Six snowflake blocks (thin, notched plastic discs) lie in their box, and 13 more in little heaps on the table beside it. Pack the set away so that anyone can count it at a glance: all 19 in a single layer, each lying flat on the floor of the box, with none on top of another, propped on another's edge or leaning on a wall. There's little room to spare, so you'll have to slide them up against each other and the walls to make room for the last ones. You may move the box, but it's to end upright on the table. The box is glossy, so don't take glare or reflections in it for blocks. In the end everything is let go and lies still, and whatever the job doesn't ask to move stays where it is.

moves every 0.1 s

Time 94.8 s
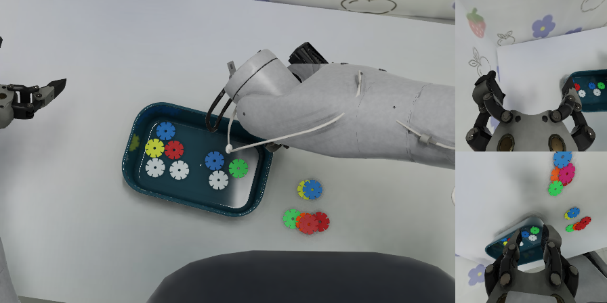C579 R519732306506599513568506427039e573622269 L425702324525558577594503467121e433698206

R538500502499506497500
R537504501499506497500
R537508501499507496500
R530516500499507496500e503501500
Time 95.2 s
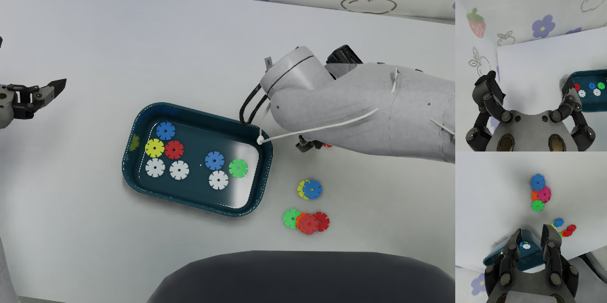C579 R533734306511599511562502422039e578621268 L425702324525558577594503467121e433698206

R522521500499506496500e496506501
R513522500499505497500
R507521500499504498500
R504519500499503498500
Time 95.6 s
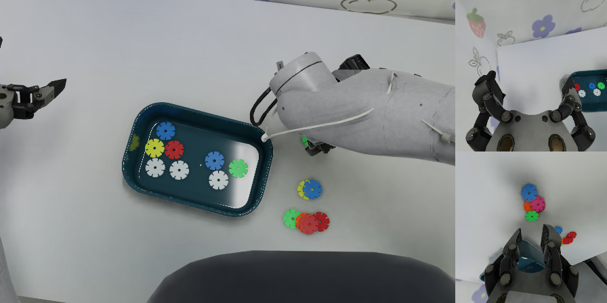C579 R537742306515598509557499418039e577625269 L425702324525558577594503467121e433698206

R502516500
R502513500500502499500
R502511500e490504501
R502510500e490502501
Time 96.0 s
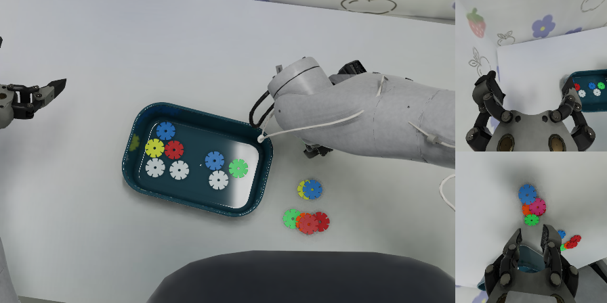C579 R538747306516598508555498417039e574628270 L425702324525558577594503467121e433698206

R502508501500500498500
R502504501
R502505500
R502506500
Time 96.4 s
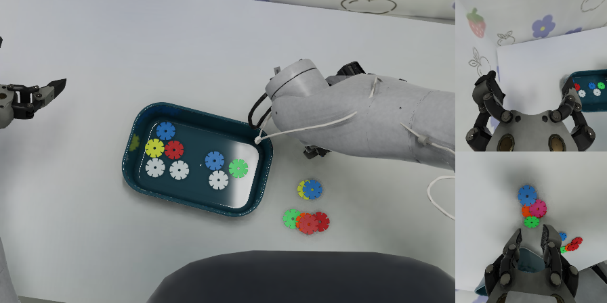C579 R538749306517598508555498417039e573629270 L425702324525558577594503467121e433698206

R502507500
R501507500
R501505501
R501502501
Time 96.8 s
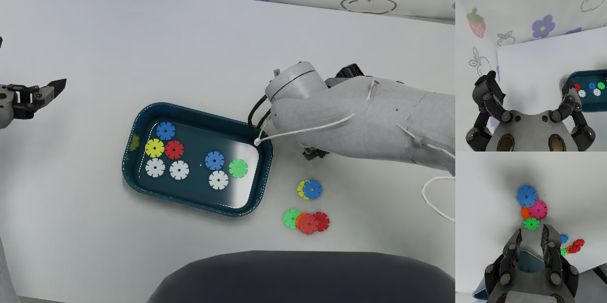C579 R538750306517598508555498417039e572631270 L425702324525558577594503467121e433698206

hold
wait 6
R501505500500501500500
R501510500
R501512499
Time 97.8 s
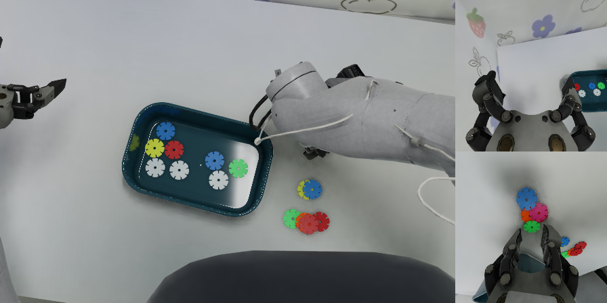C579 R538753306517598508554498416039e572632270 L425702324525558577594503467121e433698206

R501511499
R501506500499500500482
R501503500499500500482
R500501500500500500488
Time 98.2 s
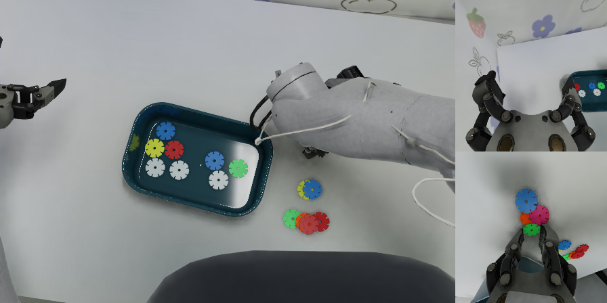C579 R539755307517598508554497416030e571634270 L425702324525558577594503467121e433698206

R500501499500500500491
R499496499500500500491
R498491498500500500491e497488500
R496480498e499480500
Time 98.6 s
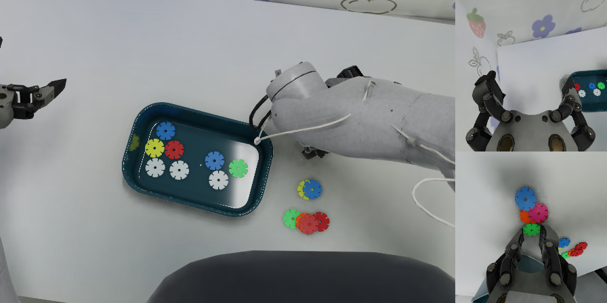C579 R538752306517598507554497416030e571632270 L425702324525558577594503467121e433698206

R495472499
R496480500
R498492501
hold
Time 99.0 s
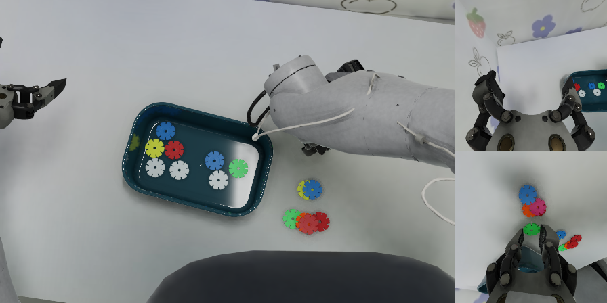C579 R537746306517598508554497416030e571626270 L425702324525558577594503467121e433698206

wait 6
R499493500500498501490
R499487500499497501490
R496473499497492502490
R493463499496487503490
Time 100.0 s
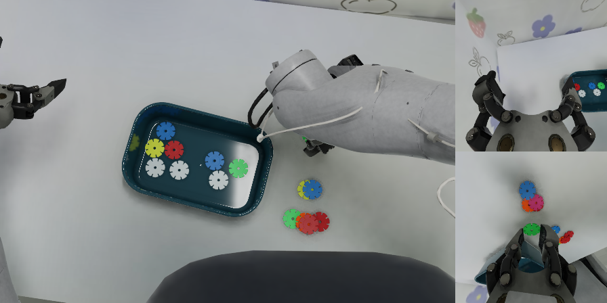C579 R536739305515599505562495422030e573622269 L425702324525558577594503467121e433698206

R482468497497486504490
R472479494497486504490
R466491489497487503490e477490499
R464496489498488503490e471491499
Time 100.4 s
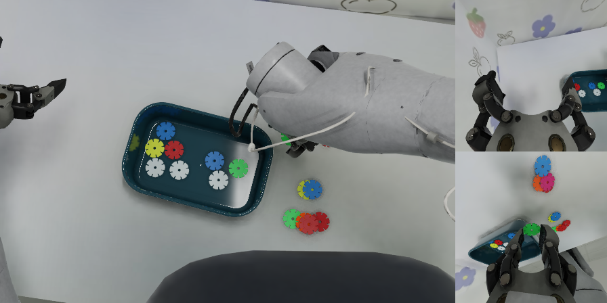C579 R525732302508600503576496435030e570616268 L425702324525558577594503467121e433698206

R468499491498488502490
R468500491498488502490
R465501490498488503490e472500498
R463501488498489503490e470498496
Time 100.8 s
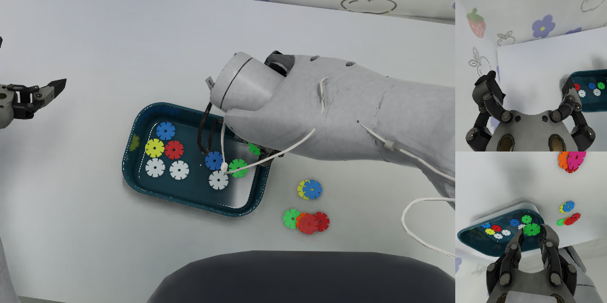C579 R511732297503600501586498449030e560616268 L425702324525558577594503467121e433698206

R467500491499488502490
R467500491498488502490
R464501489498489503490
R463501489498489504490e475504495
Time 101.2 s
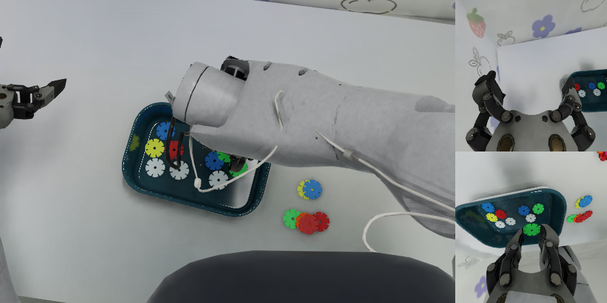C579 R497731294499600498593500463030e552618267 L425702324525558577594503467121e433698206

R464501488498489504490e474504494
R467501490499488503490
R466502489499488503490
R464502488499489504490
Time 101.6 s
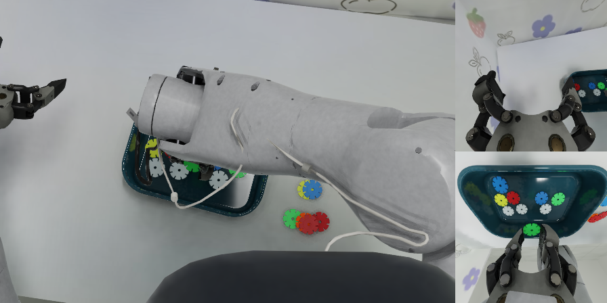C579 R483732290495600496598504479030e543621265 L425702324525558577594503467121e433698206

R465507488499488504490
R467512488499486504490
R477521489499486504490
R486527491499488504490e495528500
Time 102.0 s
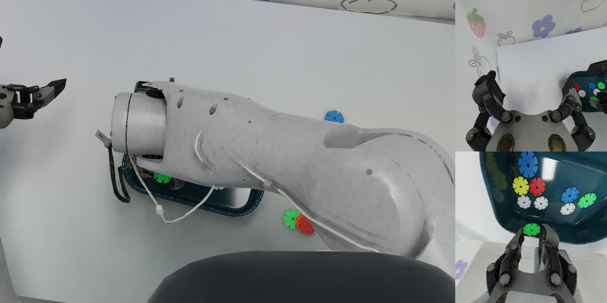C579 R472737286490599494600510499030e535627263 L425702324525558577594503467121e433698206

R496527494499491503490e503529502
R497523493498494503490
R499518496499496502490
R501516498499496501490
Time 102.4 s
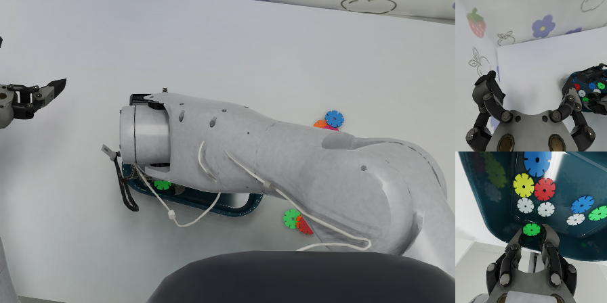C579 R471745284487599492599514508030e536635264 L425702324525558577594503467121e433698206

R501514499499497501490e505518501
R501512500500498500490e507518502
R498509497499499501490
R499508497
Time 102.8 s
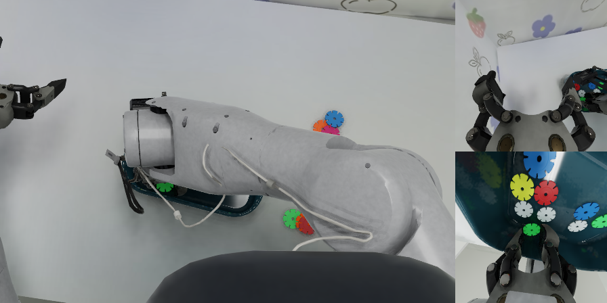C579 R471749283487599491598514511030e537640264 L425702324525558577594503467121e433698206

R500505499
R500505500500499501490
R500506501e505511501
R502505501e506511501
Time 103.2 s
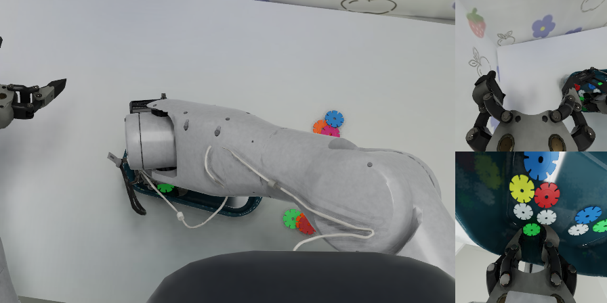C579 R471751284486599491598515513030e538642264 L425702324525558577594503467121e433698206

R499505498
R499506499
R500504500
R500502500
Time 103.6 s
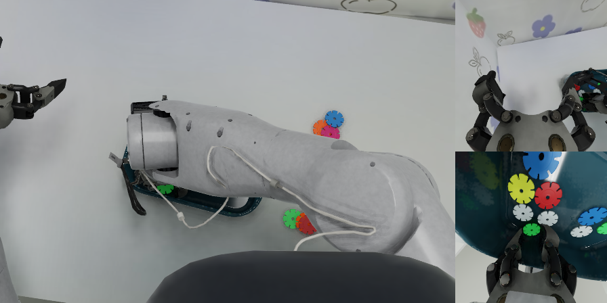C579 R471752283486599491598515512030e538644264 L425702324525558577594503467121e433698206

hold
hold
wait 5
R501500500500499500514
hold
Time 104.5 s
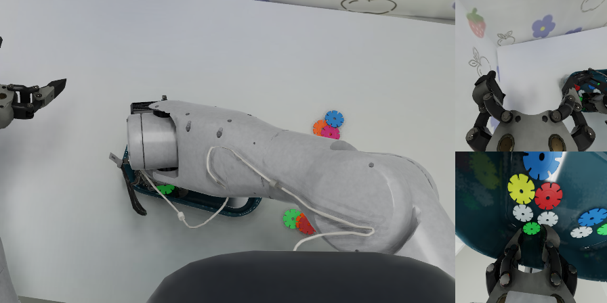C579 R471753283486599491598515513037e538644264 L425702324525558577594503467121e433698206

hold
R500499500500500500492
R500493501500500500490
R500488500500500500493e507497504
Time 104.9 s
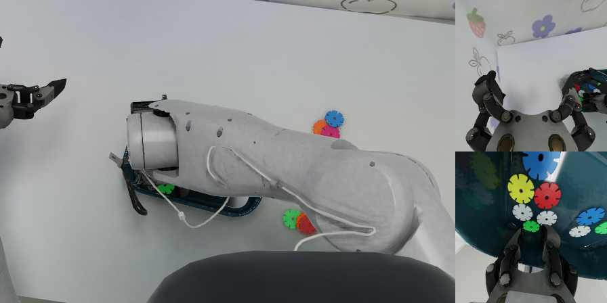C579 R471751284487599491598515513034e539643264 L425702324525558577594503467121e433698206

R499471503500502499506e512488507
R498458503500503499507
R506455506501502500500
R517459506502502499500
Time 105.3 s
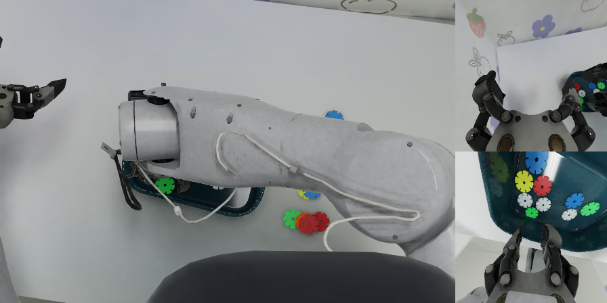C579 R474737284489599492599512510040e545636267 L425702324525558577594503467121e433698206

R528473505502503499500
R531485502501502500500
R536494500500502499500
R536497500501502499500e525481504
